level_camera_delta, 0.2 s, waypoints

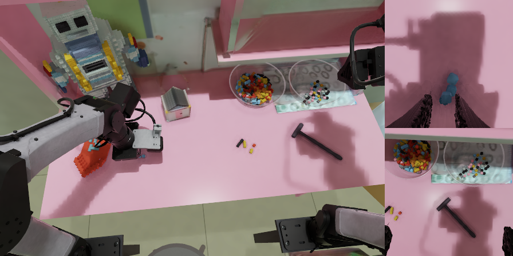R 348 397 311, -6 88 48, 99 0 11, 94. L -164 678 246, 13 99 1, 6 0 -100, 23. Camera 704, 0 90 43, 100 0 0

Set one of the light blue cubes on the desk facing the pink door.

L500502497499498500499
